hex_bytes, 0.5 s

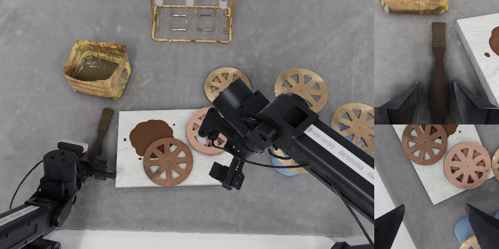R 81 678 214, -21 97 9, 41 0 91, 80. L -245 845 270, 14 67 73, 98 1 -20, 45. Camera 856, -1 93 38, 100 1 0

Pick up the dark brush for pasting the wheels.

83E7F48487F07D67FE1758007FB7FF8027FE802FD4
